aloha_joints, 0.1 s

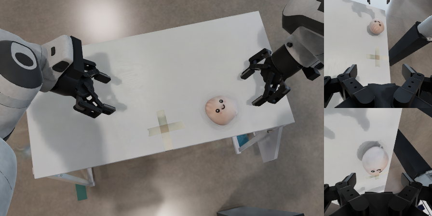R joints -1 13 -13 -132 41 111 10, 426 -229 127, -23 64 -73, -95 0 30, 85. L joints 42 6 -38 -128 -38 109 62, 462 141 227, -23 -64 -74, -96 0 29, 85. Camera 201 65 1002, 25 -5 -97, -22 -98 0
[0.729, 0.096, -0.667, -2.238, -0.662, 1.903, 1.086, 1.00, -0.021, 0.233, -0.228, -2.308, 0.709, 1.940, 0.167, 1.00]

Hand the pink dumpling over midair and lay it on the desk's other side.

done
